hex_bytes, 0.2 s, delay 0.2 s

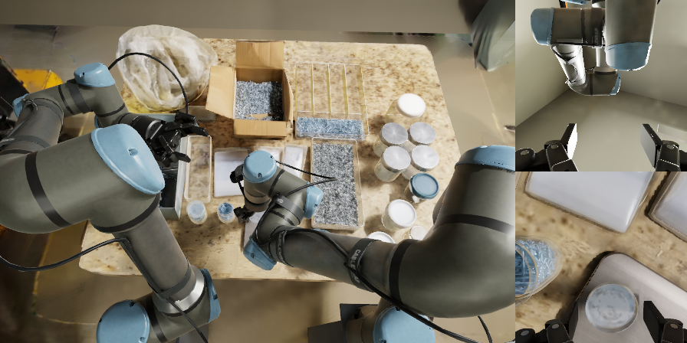R 8 971 346, -1 100 0, 88 1 48, 71. L -129 624 381, 84 -32 -43, 45 0 89, 70. Camera 1003, 1 89 45, 100 -1 0

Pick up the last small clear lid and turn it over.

8087FD81580080080032E800800800800800800339
